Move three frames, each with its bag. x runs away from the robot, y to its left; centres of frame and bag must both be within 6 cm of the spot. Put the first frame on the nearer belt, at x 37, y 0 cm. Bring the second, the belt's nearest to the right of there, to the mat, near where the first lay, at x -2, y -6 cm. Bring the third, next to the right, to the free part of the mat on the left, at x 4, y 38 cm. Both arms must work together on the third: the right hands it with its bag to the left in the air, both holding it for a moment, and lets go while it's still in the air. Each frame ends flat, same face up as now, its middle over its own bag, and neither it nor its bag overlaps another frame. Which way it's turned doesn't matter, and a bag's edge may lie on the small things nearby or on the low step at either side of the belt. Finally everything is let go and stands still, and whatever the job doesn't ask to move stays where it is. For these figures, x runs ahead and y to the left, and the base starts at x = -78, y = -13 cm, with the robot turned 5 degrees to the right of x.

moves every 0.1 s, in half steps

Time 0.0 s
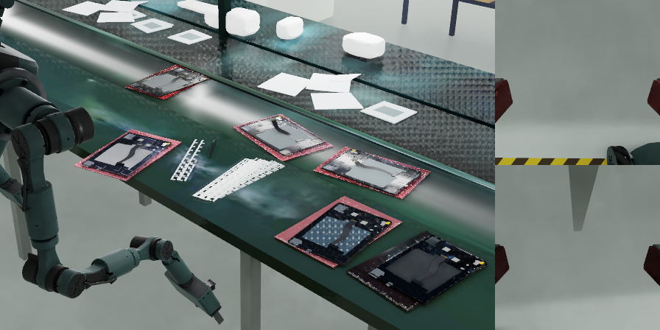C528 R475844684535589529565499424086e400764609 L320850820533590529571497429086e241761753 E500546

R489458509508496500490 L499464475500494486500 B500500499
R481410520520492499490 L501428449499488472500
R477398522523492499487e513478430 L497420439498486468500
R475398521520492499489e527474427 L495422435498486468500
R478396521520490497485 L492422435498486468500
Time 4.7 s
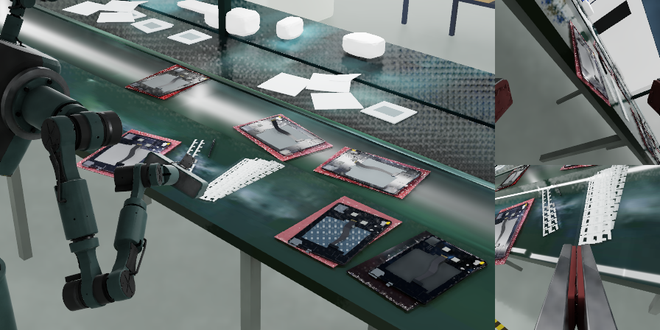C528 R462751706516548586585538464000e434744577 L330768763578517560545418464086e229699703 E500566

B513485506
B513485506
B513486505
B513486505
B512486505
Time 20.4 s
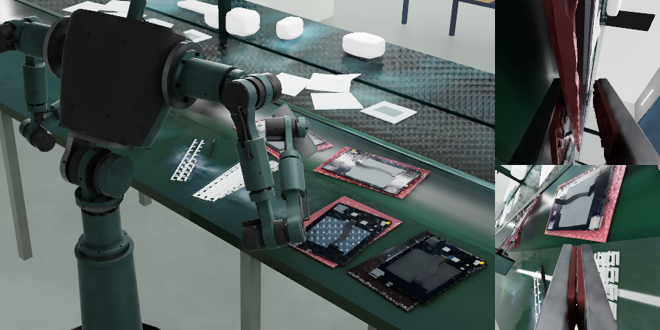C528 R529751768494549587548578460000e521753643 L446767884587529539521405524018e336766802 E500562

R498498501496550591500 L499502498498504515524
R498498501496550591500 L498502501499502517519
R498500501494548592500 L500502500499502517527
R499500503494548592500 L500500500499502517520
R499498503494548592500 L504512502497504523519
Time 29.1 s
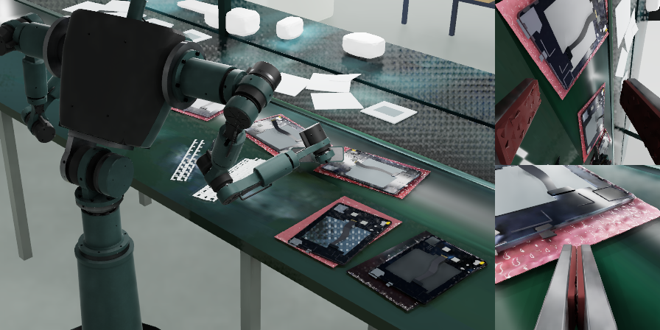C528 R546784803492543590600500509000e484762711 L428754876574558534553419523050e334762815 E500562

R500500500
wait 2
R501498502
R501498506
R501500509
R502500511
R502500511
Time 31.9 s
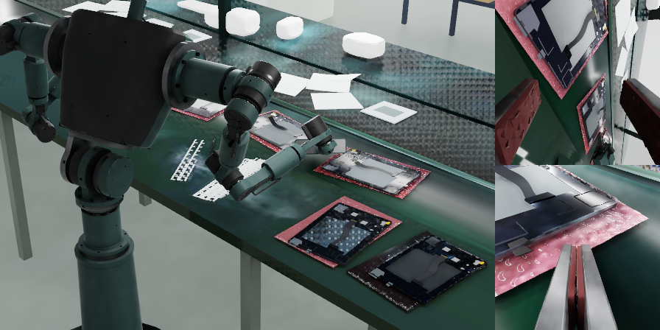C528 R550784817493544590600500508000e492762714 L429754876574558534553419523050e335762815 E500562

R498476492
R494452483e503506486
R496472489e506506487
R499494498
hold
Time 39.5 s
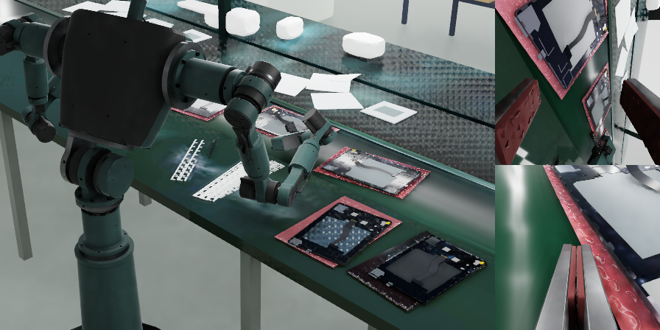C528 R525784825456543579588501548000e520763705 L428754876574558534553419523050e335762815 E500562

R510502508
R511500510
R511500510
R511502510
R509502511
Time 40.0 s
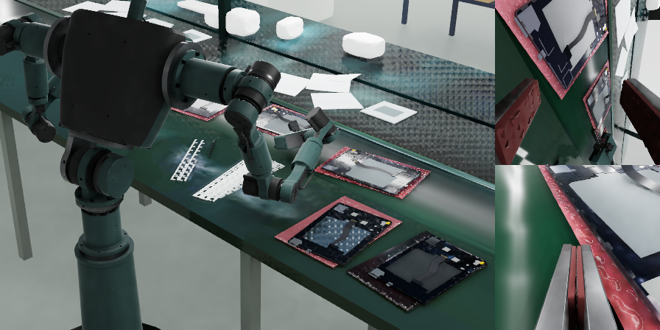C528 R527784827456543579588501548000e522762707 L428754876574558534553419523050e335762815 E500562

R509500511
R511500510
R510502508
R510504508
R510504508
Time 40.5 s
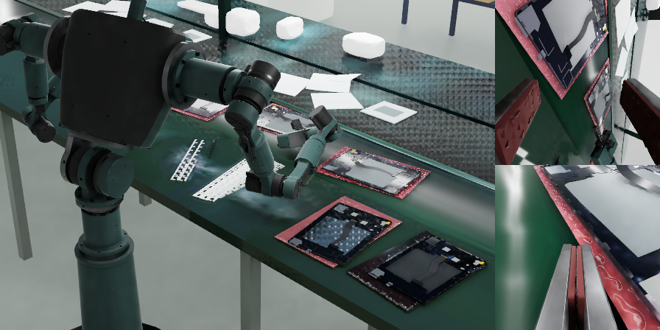C528 R529784830456543579588501548000e524761710 L428754876574558534553419523050e335762815 E500562

R510502508
R510500508
R511502507e517494501
R500500500
R500500500
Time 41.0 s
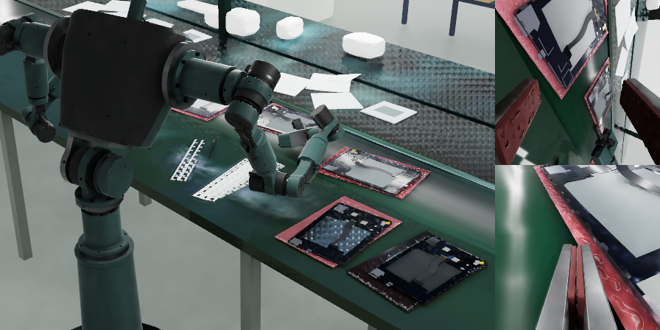C528 R530784830455543578587502549000e525760710 L428754876574558534553419523050e335762815 E500562

R503502501
R500500500
R500500500
R499498498
hold
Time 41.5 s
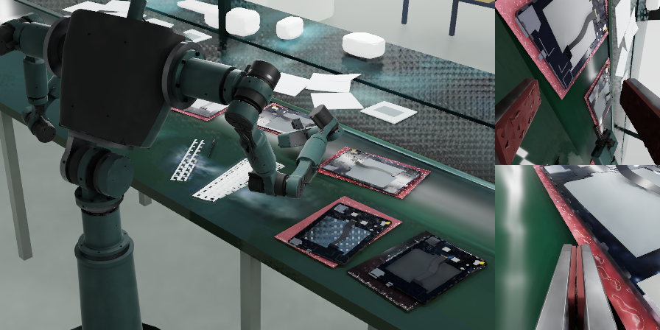C528 R530784830456544578587501549000e525760710 L428754876574558534553419523050e335762815 E500562

R503502501
R505502504
R505500504
R507502503
R507502503
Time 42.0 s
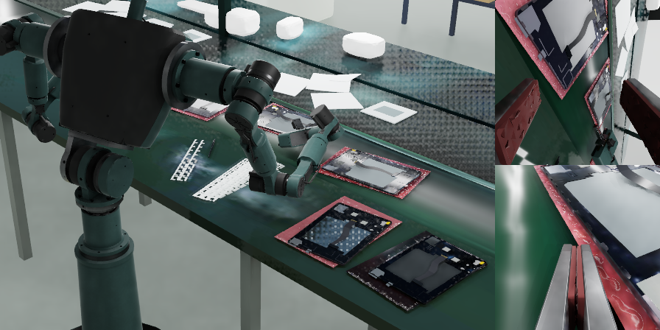C528 R530784830455544578587502549000e526760710 L428754876574558534553419523050e335762815 E500562

R507500503
R504502502
R504502502
R505500501
R505500501
R504502502
R504502502
R505500501
R505500501
R504502502 L507504503497498499500e504500500
R504502502 L524512509496492498500e516500500
R505500501 L549522515492488495500e527502498
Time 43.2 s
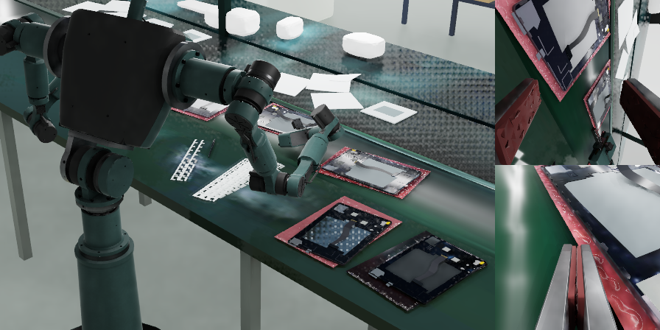C528 R530784830455543578587502549000e526760711 L432757877573558535551419528050e337762815 E500562

R505500501 L574528519490486492500e539500500
R504502502 L594534516491484489500e548500499
R504502502 L612534508493484488500e557498498
R505500501 L629530493495488487500e564494499
R505500501 L637520476498492485500e568490497
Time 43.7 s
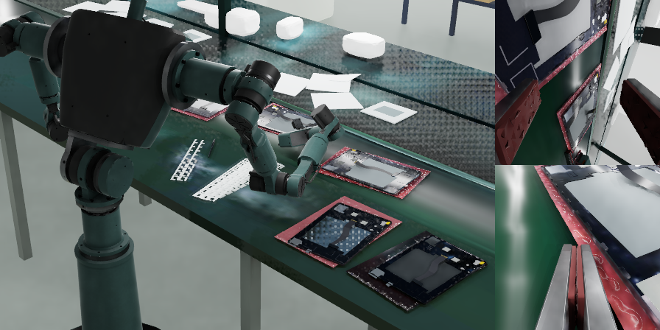C528 R530784830455543578587502549000e526760711 L461765878575553541537417541050e352761814 E500562

R504502502 L644514461501498483500e570488496
R504502502 L646506443504504484500e568484497
R505500501 L643496424507508484500e567482495
R505500501 L627494417508512486500e560482495
R504502502 L610488416508516486500e551482493
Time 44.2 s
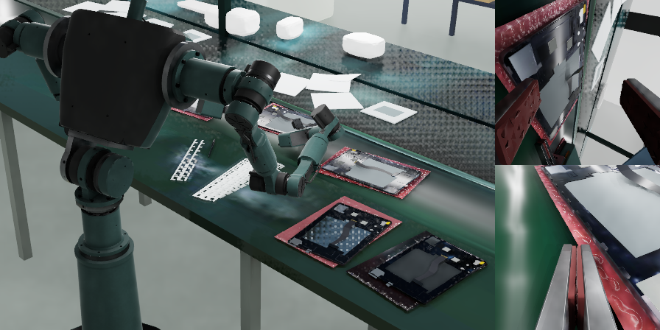C528 R530784830455543578587502549000e526760711 L498766860584539537526410535050e369757813 E500562

R504502502 L590490421507516489500e543484493
R505502501 L564492436505512492500e530488496
R505500501 L536492462504508495500e517492497
L511498487e504498500
R504502502
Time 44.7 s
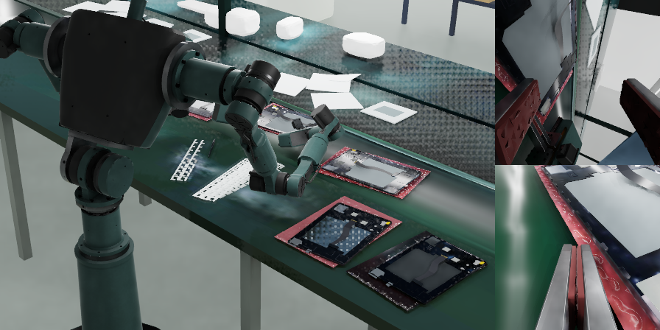C528 R530784830455543578587502549000e526760711 L510764848589533532524408530050e375755812 E500562

R504502502
R505500501
R505500501
R505502501
R504502502
R504500502
R505500501
R507494503502500499500
R509486507503498498500
R509476504512494493500
R507470500520492486500
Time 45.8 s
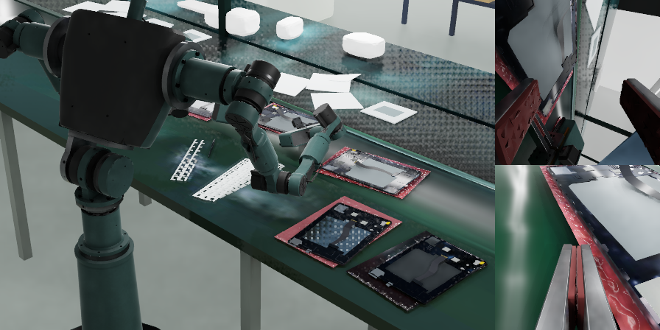C528 R529782831453541578585497553000e527759711 L510764848589533532524408530050e375755812 E500562

R507464503522496489500
R509462504521498497500
R510460506518500503500
R512456509516502507500
R515458510516502507500
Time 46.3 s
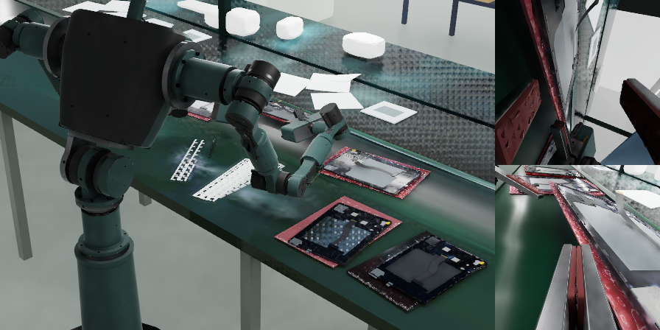C528 R531770832451526583584488553000e527760711 L510764849589533532524408530050e374755812 E500562

R516460511516502507500
R511476507509502504500
R508494502e510498497
R507500500e511498496
R505502501
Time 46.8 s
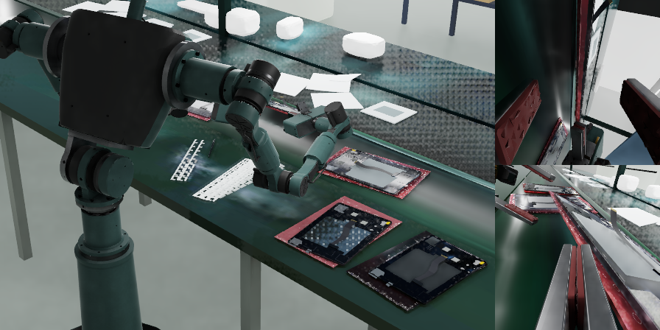C528 R532765834450520585584487552000e528759712 L509764849589533532524408530050e374755812 E500562

R505502501
R504502500
R504500500
R507500500
R505502501 L508502505e508496498
R504502500 L525506515500498500500e526488494
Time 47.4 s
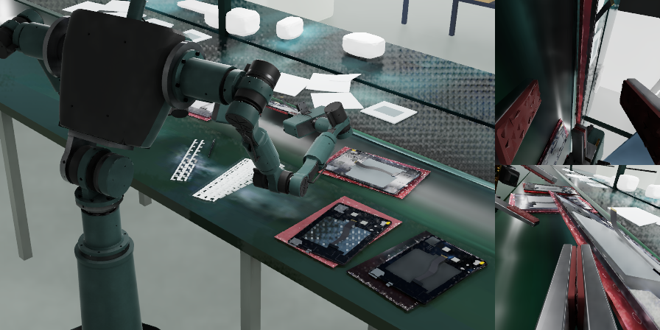C528 R532765834450520585584487552000e528759711 L511766850588534533524408531050e376754812 E500562

R507502500 L543510519500496500500e546478487
R505502501 L549516513e553474483
R505500501 L546514503e545474483
R505500501 L531510498e531482489
R504502500 L512502497e511492496
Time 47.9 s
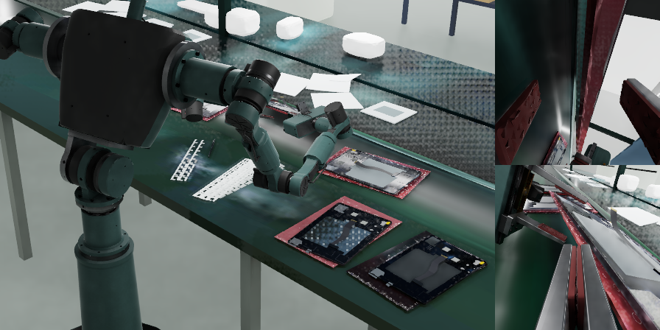C528 R532765834450520585584487552000e528759712 L520769852588534534523408531050e386749808 E500562

R506502499 L503498498
R507502500
R505500501
R505500501
R507502500
R506502499
R504500500
R505500501
R505502501
R504502500 L502500499500500500460
R506502499 L500500500500500500460
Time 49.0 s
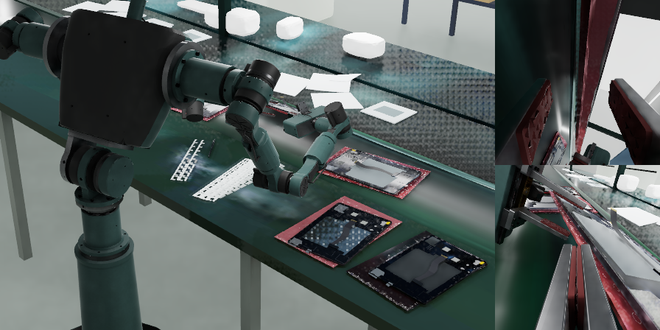C528 R532765834450520585584487552000e528759712 L521769852588533534523408530026e386749808 E500562

R507502500 L500500500500500500465
R505500501 L502502499500500500483
R505500501 L502500499499500498491
R505502501 L500500500497500499491
R506502499 L500500500498500501491
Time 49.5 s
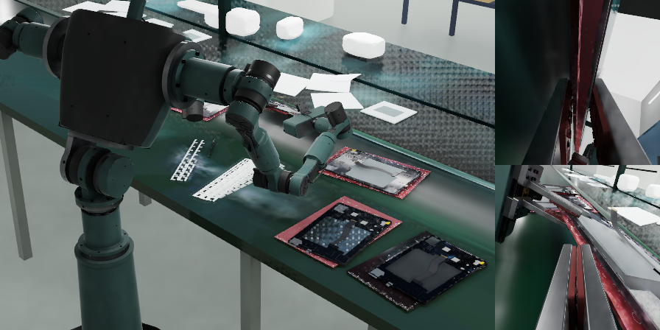C528 R532765834450520585584487552000e528759711 L521768852588533534523407530009e386749808 E500562

R492488491 L502488499
R478478483 L502478499
R497466455499500498514 L496464493509500492491
R517456430499500498512 L493452488520502486492
R523452421500500500518 L491452484521502485491
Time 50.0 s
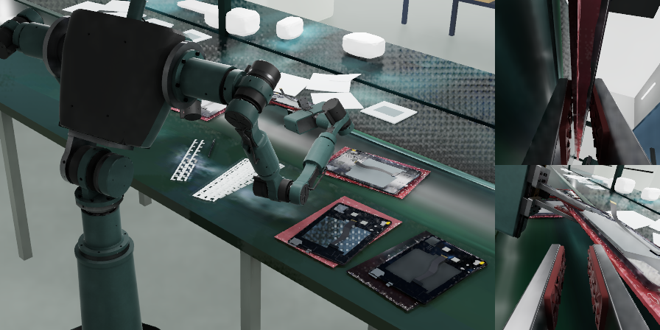C528 R533757823452521585585486551017e528761703 L520760851590525536517404523009e384751806 E500562

R523452421500500500512 L491452484519502484491
R524454423500500500516 L489452486519502484491
R522450422502500499513 L489450486521502485491
R522454422500500500517 L489452486520502486491
R522452422500500500513 L489452486520500486491
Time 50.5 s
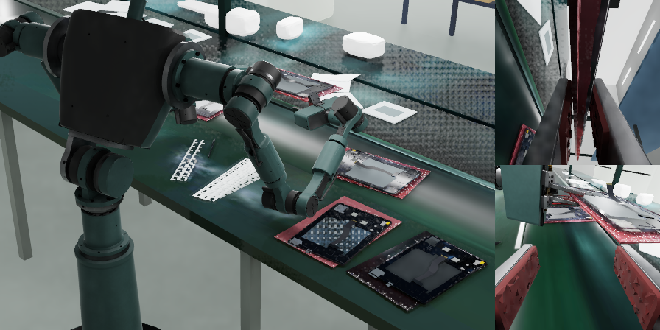C528 R540744802452520585585486551049e533762690 L517746847593504538503400505009e382755795 E500562

R514472457 L495474491511500491491
R505494488 L500492496
hold
hold
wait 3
L501500497503502501491e497502507
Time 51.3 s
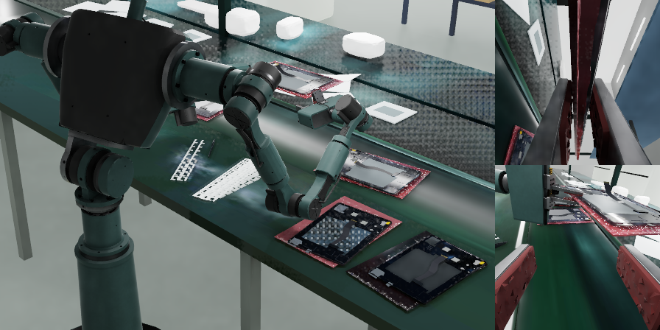C528 R541741798453520586585486550050e534762686 L517744846593501537500400501009e383755791 E500562

L498498497504506500491e490504518
L494496494509514495491e480508533
L490498492513522495491e468510552
L484498489516526495491e461510567
L472500491517530497491e451508578
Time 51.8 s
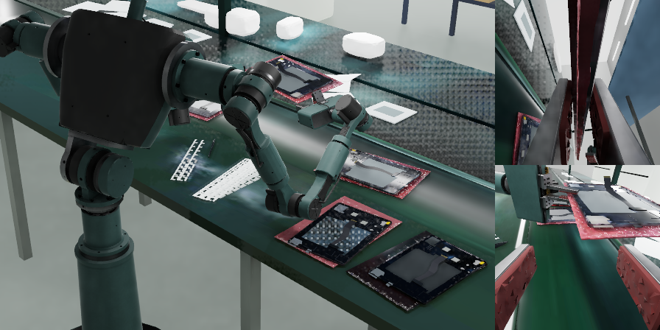C528 R541741798453520586585486550050e534762686 L514743843598494519495400492009e375757803 E500562

L460504491515536498491e440500594
L446506495520540498491e437492601
L429510502517540501491e428482606
L415510506515540505491e423470609
L400508513514540508491e419456606
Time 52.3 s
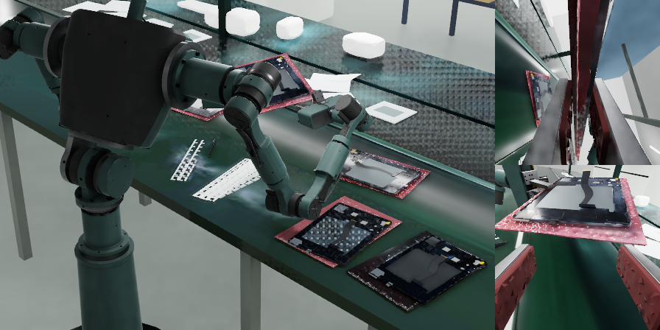C528 R541741798453520586585486550050e534762686 L496744841598494480490402481009e357752829 E500562

L388506523513540511491e418446600
L381498527510536513491e420436592
L374492531508534514491e416430582
L373486533506530515491e421426570
L376478534505524516491e424426557
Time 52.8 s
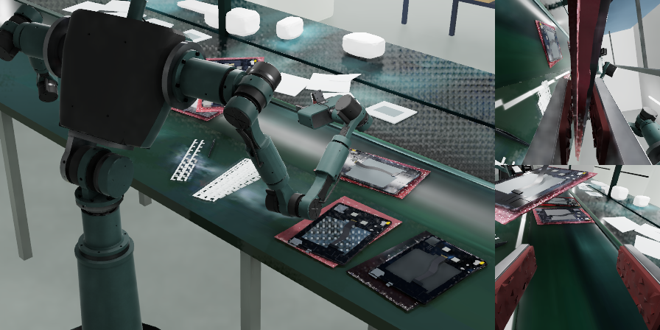C528 R541741798453520586585486550050e534762686 L467743847587506451494403477009e338737850 E500562

L384476532502520515491e432430545
L398474528501518513491e442436535
L417476524502514511491e454446525
L438480516500508507491e465460516
L464486510500504504491e477476509
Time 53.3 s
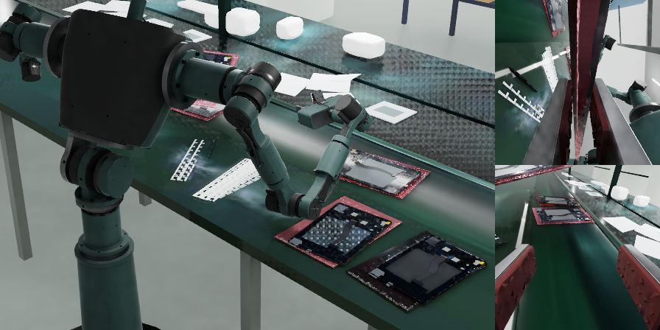C528 R541741798453520586585486550050e534762686 L441736853577515438501403477009e324722859 E500562

L487496505e492490502
hold
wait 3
L491510493499504503491e501500502
L473536474499514510491e503500501
L446566453500528519491e507500500
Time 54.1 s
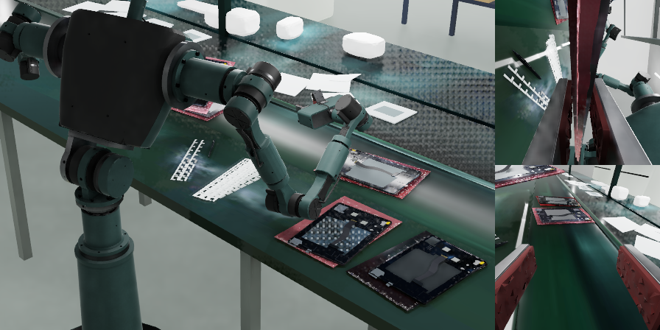C528 R541741798453520586585486550050e534762686 L436741849571520432504403476009e323720859 E500562

L419586439499538526491e510500501
L399590436498542532491e510500501
L389580443494544534491e510500501
L392564455493538532491e510502501
L410544470495530526491e505500501
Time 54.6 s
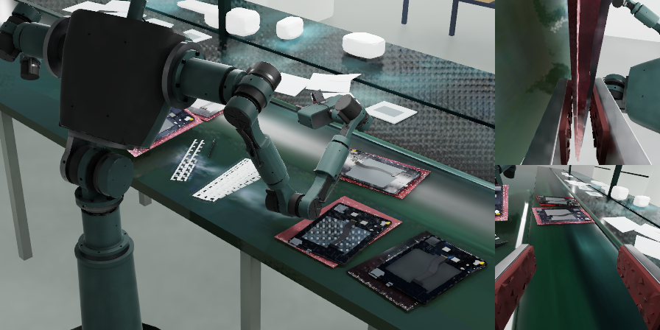C528 R541741798453520586585486550050e534762686 L408761835533531411523406476009e325721859 E500562

L440526482496520516491e505500501
L480508493499506505491e503500501
hold
hold
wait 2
R500500500512496477500 L500512500
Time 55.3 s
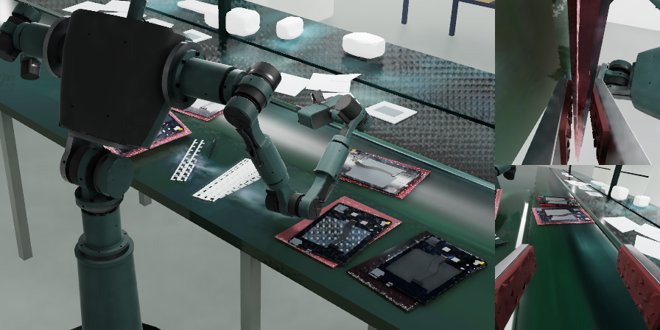C528 R541741798453520586584482551050e534762686 L403763833527532409526407475009e326721859 E500562

R500502500525490452500 L501524502
R500502500529488448500 L501528502
R502500499521490462500 L500522500e512530486
R502500499531486447500 L499510498504502500514e503524486
R500500500545480420500 L499504498512504500511
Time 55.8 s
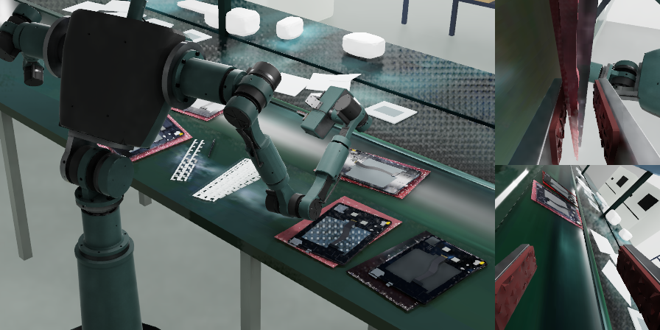C528 R541741798452520586553429546050e535762686 L403768833526534409525407473018e327725857 E500562

R500500500548480413500 L500504500515504498524
R500500500550480412500 L500502500515504498519
R500500500550480412500 L498502501515504498527
R500500500548480413500 L499502503515504498520
R500500500548480413500 L501510495520504498520e488504495
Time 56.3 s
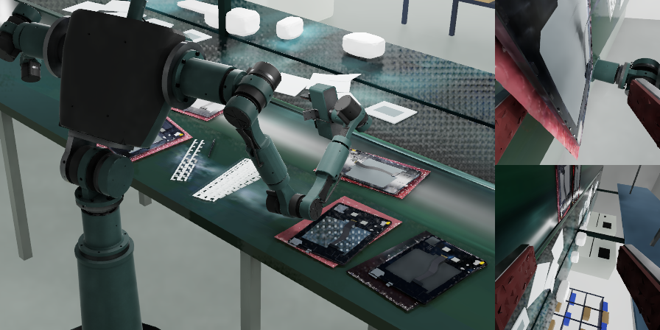C528 R541741798453520586468405504050e535761685 L404768833523546414521412458064e325722859 E500562

R500500500548480413500 L503518486521504497513e484510493
R500500500548480413500 L502524485521504497517
R500500500548478413500 L503522486523504496513
R502500499534486440500 L499512503512504497500
R502500499518492468500 L494504522
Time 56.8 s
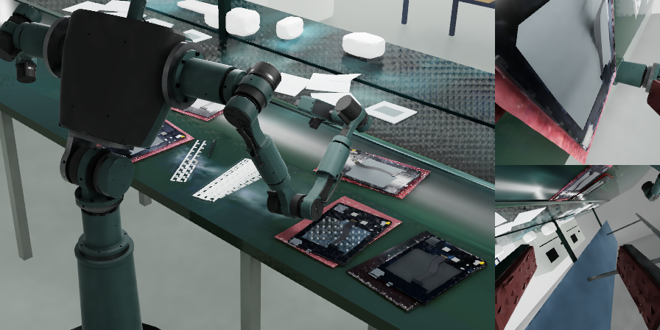C528 R541741798452520585419452466050e536761685 L404773831522559422517419444086e322722858 E500562

R500500500514494473500 L493502527
R500500500514494473500 L493500527
R500500500516494472500 L492500526
R500500500516494472500 L492500526e506504499
R500500500511494479500 L494500522e505506497
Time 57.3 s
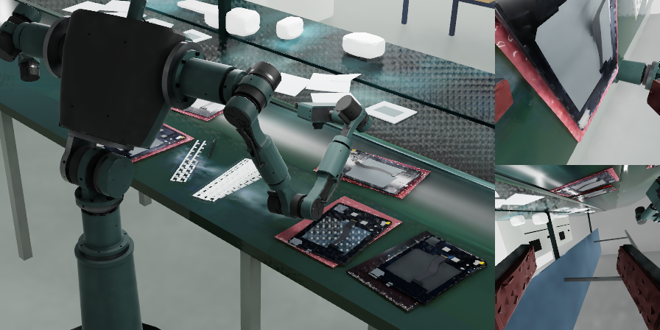C528 R541741798452520585413483455050e536761685 L402772839523558422517419444086e323721859 E500562

R500474500505498492500 L492466533501500502460
R500448500 L486432550501500502460
R501440502 L485420558502498499460
R500438500 L485418558502498499460
R502466499 L493454532500500500460
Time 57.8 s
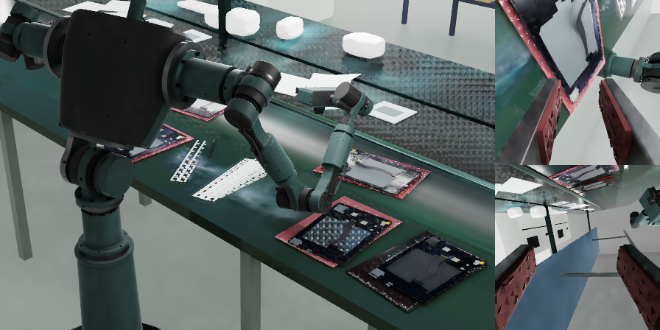C528 R541728798452519586412485454050e541759688 L398755851523559422517419444013e324713862 E500562

R502492499 L500490507500500500477
hold
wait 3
B500495495
B500490489
B500486484
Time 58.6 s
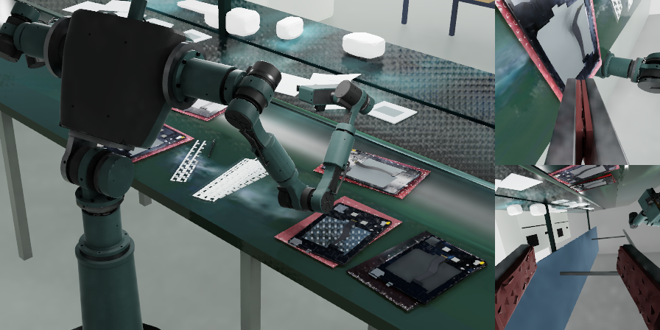C528 R542727796452519586412485454050e543758687 L400754851522558422517419444000e326712863 E500562

B500483482
B500482480
B500483479
B500483479
B500483480
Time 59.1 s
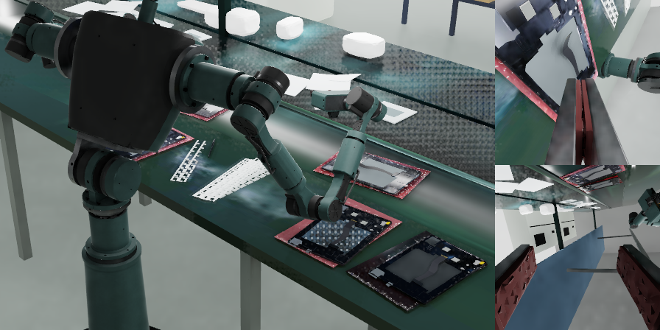C528 R552727786457519588410485459050e547758677 L413754847518558421514419443000e339712863 E500562

B500483480
B500482480
B500482480
B500482480
B500482480
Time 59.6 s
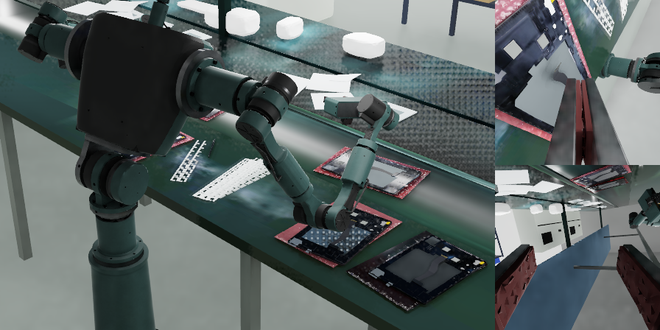C528 R561727775461519590408485463050e551758666 L425754843514558420511419443000e353712862 E500562

B500483480
B500483480
B500483479
B500483479
B500483479
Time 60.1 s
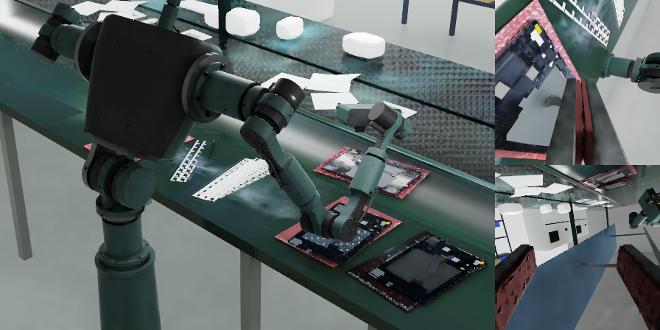C528 R569727765465519592407485468050e554758657 L436754839511558420508419442000e365712861 E500562

B500482480
B500482480
B500482480
B500483480
B500483480
